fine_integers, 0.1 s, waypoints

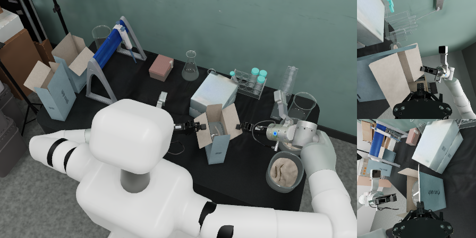R 429 -169 225, 17 80 -57, 38 -59 -71, 1. L 374 -49 225, 54 -84 -7, -15 -18 97, 0. Camera -250 -233 1255, 50 23 -83, 42 -91 0
42908,-16928,22450,-21867,-3419,-4128,72,37446,-4871,22519,16530,2903,5976,0

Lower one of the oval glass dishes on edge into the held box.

42967,-17019,22432,-21918,-3416,-4088,0,37027,-4513,24287,17355,1472,6444,0
